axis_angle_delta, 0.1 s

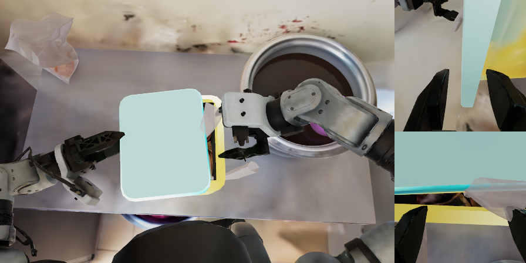R 257 -80 160, 9 70 -71, 99 -15 -3, 71. L 284 99 149, 20 -98 0, -1 0 -100, 37. Camera 115 -7 662, 29 -6 -95, -19 -98 0

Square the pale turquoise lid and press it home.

right position: 0.7 0.6 -0.2; rotation: -0.03 -0.24 0.97 2.7; gripper: 7.2
left position: 0.1 0.5 -0.3; rotation: 0.00 -0.05 1.00 1.8; gripper: 3.7
